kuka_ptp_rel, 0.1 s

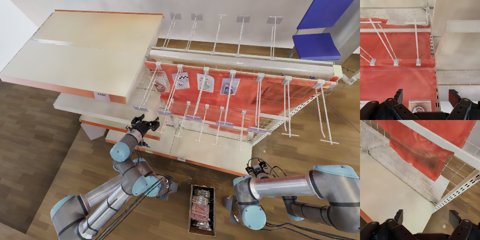R joints 20 -48 141 -7 48 -108, 358 -363 445, 66 18 -73, 53 -80 28, 88. L joints 56 -147 134 -129 -63 -19, 370 358 983, 84 -2 -54, 2 100 0, 88. Camera 71 1 1763, 36 21 -91, 25 -96 -12

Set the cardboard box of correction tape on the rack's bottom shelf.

R: PTP_REL {A1 3.00, A2 4.19, A3 -1.54, A4 -0.78, A5 1.08, A6 -1.63}
